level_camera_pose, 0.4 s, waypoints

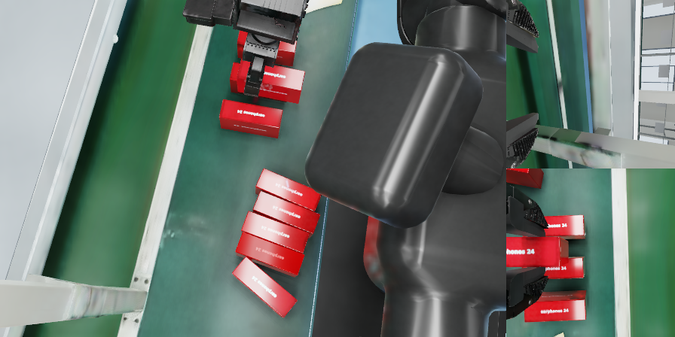R 5 859 423, -10 99 2, 22 0 98, 40. L -218 715 -125, -87 27 42, 43 -2 90, 82. Camera 994, 0 96 27, 100 0 0
R501715356490599502522500598040 L445679219413527542543498590082

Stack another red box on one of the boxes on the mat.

R500715372490599502519500598020
